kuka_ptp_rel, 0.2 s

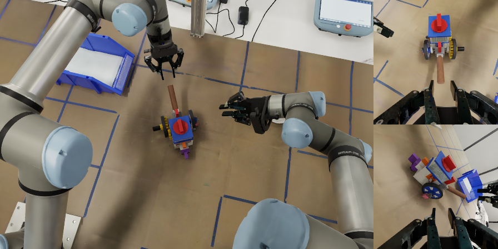R joints 74 -64 101 -104 -38 178, 600 -187 143, -2 82 -57, 45 52 73, 29. L joints -101 -140 -41 -109 75 147, 676 40 180, -38 -20 -90, -42 91 -2, 38. Camera 256 -122 972, 30 7 -95, 22 -98 0

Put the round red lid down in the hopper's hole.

END
